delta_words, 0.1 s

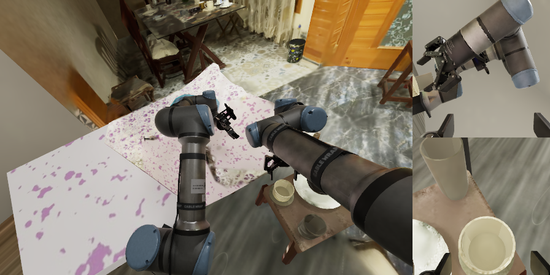R 183 675 295, -7 82 -57, -99 0 12, 87. L 13 592 519, 43 -35 -83, -38 -91 18, 87. Camera 785, -15 75 64, 98 20 0

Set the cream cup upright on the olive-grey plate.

R up 22 away 2 tipaway 0 open 1 L right 0 tipaway 0 open 1
